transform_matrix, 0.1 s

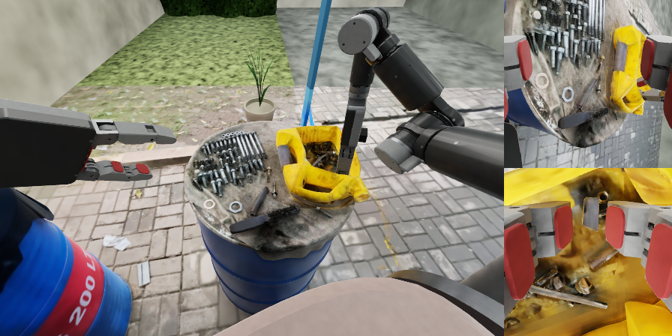R 397 -496 35, -13 -5 -99, -67 74 5, 33. L 515 21 217, 30 -74 -61, -11 -66 74, 106. Base. Head -24 47. Camera 72 -33 571, 63 -27 -72, -41 -91 -1
right matrix: -0.726 -0.674 -0.133 0.397 -0.675 0.736 -0.050 -0.496 0.132 0.054 -0.990 0.035; gripper: 0.033
left matrix: 0.947 -0.111 0.301 0.515 0.157 -0.658 -0.736 0.021 0.280 0.744 -0.606 0.217; gripper: 0.106
base: 0.000 0.000 0.000
head: -0.419 0.819

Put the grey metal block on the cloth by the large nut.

right matrix: -0.725 -0.675 -0.136 0.396 -0.675 0.736 -0.050 -0.496 0.134 0.056 -0.989 0.027; gripper: 0.031
left matrix: 0.947 -0.110 0.302 0.515 0.158 -0.659 -0.736 0.022 0.280 0.744 -0.606 0.217
head: -0.417 0.819
